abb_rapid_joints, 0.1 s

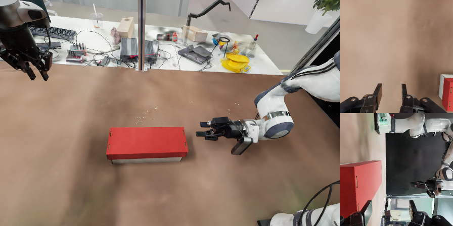R joints 4 21 -1 -148 95 91 99, 362 -227 177, 1 100 0, 0 0 100, 62. L joints -28 -5 7 -121 2 117 -22, 496 350 310, 0 1 -100, 1 -100 -1, 35. Camera 3 2 717, 63 -16 -76, -9 -99 13
T_ROB_R: MoveAbsJ [4.4,21.1,-0.8,-148.0,94.8,90.7,98.9], vmax, fine, tool0;
T_ROB_R: g_MoveTo 61.9;
T_ROB_L: MoveAbsJ [-27.7,-4.6,6.8,-121.1,1.5,116.9,-21.5], vmax, fine, tool0;
T_ROB_L: g_MoveTo 34.8;

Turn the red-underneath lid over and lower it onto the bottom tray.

T_ROB_R: MoveAbsJ [4.2,21.3,-0.5,-147.9,94.7,90.7,99.1], vmax, fine, tool0;
T_ROB_R: g_MoveTo 62.2;
T_ROB_L: g_MoveTo 35.0;
